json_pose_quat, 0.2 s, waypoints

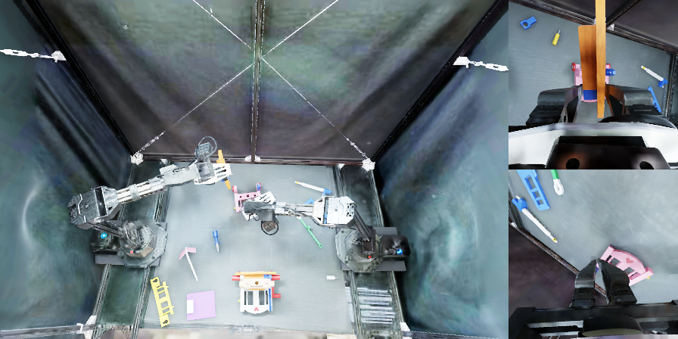R 177 -54 76, 39 -31 -87, -44 77 -47, 0. L 217 117 246, 40 -33 -85, 11 -91 40, 28. Camera -262 9 1215, 47 -1 -88, 2 -100 2
{"right": {"position": [0.177, -0.054, 0.076], "rotation": [0.149, -0.269, 0.928, -0.210], "gripper": 0.000}, "left": {"position": [0.217, 0.117, 0.246], "rotation": [0.191, 0.958, 0.094, 0.191], "gripper": 0.028}}

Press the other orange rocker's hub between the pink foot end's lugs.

{"right": {"position": [0.174, -0.036, 0.070], "rotation": [0.212, -0.453, 0.816, -0.289]}, "left": {"rotation": [0.190, 0.958, 0.093, 0.191], "gripper": 0.000}}
